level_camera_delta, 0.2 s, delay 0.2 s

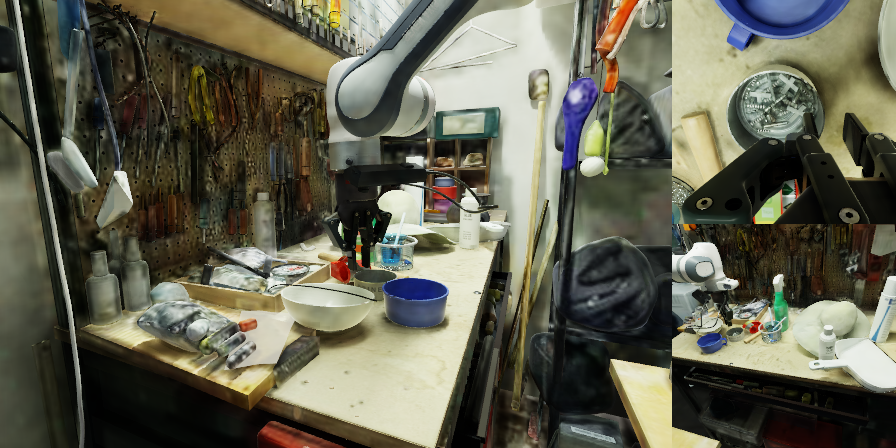R 38 183 646, 2 100 -1, -88 1 -48, 26. Camera 253, 0 17 99, 100 2 0

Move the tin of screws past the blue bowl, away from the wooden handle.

R497545505501500502499
